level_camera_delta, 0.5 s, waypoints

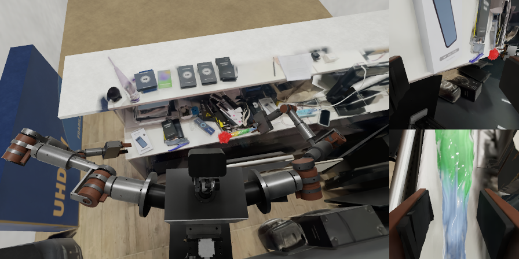R 414 1295 683, -48 87 -3, -30 -13 95, 36. L -446 1235 509, 77 54 34, 50 -84 21, 71. Camera 1325, 0 89 46, 100 0 0

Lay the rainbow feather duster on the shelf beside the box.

R499501500500500500464 L500500500500500500501
